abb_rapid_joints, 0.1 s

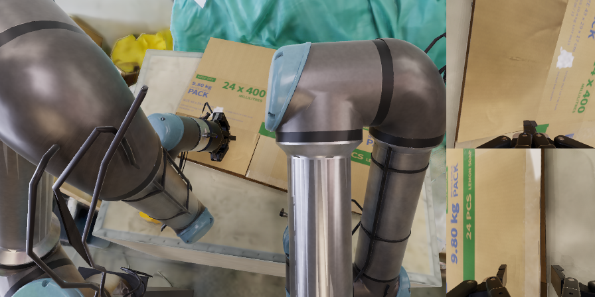R joints 98 -28 156 -252 -102 -73, 344 -153 41, 56 -13 -82, -80 18 -57, 58. L joints 50 -54 142 -210 -91 53, 460 68 95, 40 -35 -85, 91 4 42, 1. Camera 86 -29 889, 39 13 -91, 14 -99 -8
T_ROB_R: MoveAbsJ [97.7,-27.7,156.4,-252.1,-101.7,-72.9], vmax, fine, tool0;
T_ROB_R: g_MoveTo 57.8;
T_ROB_L: MoveAbsJ [50.2,-54.5,142.1,-209.7,-90.9,52.7], vmax, fine, tool0;
T_ROB_L: g_MoveTo 0.6;

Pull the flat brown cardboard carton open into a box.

T_ROB_R: MoveAbsJ [97.4,-26.9,156.0,-252.3,-101.5,-73.1], vmax, fine, tool0;
T_ROB_R: g_MoveTo 57.5;
T_ROB_L: g_MoveTo 0.0;
